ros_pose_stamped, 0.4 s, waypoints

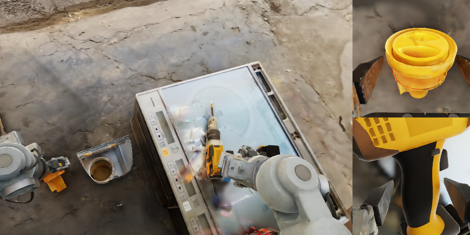R 425 -395 213, 33 -8 -94, 94 7 32, 65. L 260 123 32, 10 1 -100, 74 -67 6, 85. Camera 213 -130 863, 41 -8 -91, 27 -94 20
right_pose: {position: {x: 0.4253, y: -0.3945, z: 0.2134}, orientation: {x: 0.676, y: 0.717, z: 0.085, w: 0.148}}
right_gripper: {position: 0.0646}
left_pose: {position: {x: 0.2597, y: 0.1235, z: 0.0323}, orientation: {x: 0.912, y: 0.407, z: 0.046, w: 0.015}}
left_gripper: {position: 0.0850}

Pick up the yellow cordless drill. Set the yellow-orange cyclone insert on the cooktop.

right_pose: {position: {x: 0.4271, y: -0.3940, z: 0.2132}, orientation: {x: 0.675, y: 0.716, z: 0.089, w: 0.151}}
right_gripper: {position: 0.0000}
left_pose: {position: {x: 0.2595, y: 0.1238, z: 0.0307}, orientation: {x: 0.912, y: 0.407, z: 0.045, w: 0.014}}
left_gripper: {position: 0.0219}
